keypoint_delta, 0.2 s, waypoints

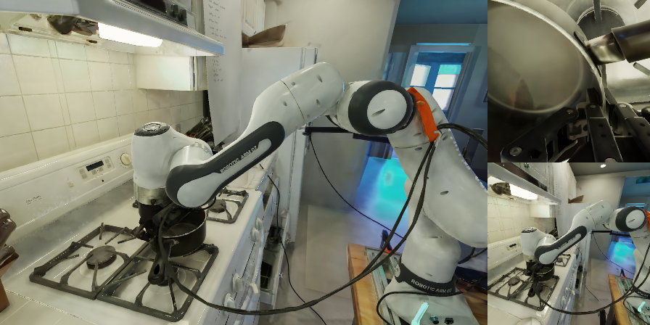R -233 439 557, -14 97 20, -45 12 -89, 5. Camera 520, 1 33 94, 100 -4 0

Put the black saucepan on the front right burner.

R505465521497502495502500504
